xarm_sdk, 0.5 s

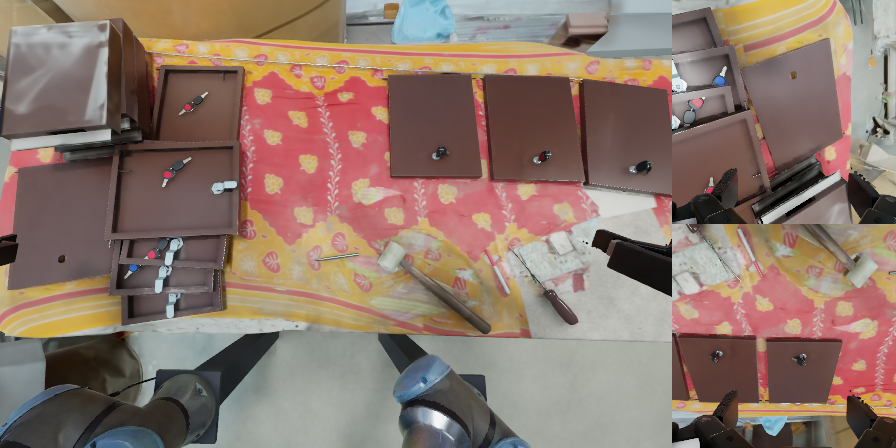R 373 -382 422, 50 0 -87, 0 100 0, 88. L 370 488 355, 29 40 -87, 11 89 45, 88. Camera 325 -34 730, 19 0 -98, 2 -100 0
right.set_servo_cartesian([372.9, -381.7, 421.8, -179.9, 29.8, -179.7])
right.set_gripper_position(850)
left.set_servo_cartesian([369.6, 487.9, 354.8, 152.8, 12.4, 166.4])
left.set_gripper_position(850)

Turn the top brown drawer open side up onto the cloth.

left.set_servo_cartesian([355.2, 606.6, 339.0, 125.1, -26.7, 156.1])
